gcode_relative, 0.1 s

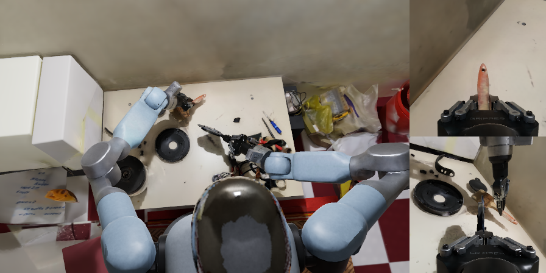R 447 -47 129, 63 60 -50, 78 -45 44, 2. L 649 60 48, 31 -50 -81, -85 -53 0, 20. Camera 23 41 1329, 33 -1 -94, -8 -100 -2

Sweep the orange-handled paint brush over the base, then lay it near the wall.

T1 G91 G1 X2.8 Y4.0 Z-4.6 A-4.0 B-3.5 C1.4 S0.0
T2 G91 G1 X0.6 Y0.9 Z-7.9 A0.0 B0.0 C0.0 S0.0
